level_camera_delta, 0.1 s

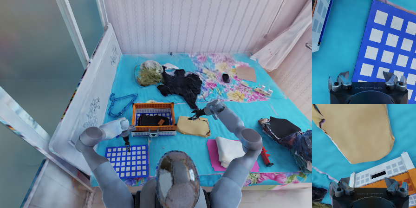R 297 1068 828, -55 76 34, -53 0 -85, 82. L -243 1222 597, 3 98 -17, 32 -17 -93, 80. Camera 1236, 0 74 67, 100 0 0

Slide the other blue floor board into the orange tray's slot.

R500500500500500500501 L497502481500500501501
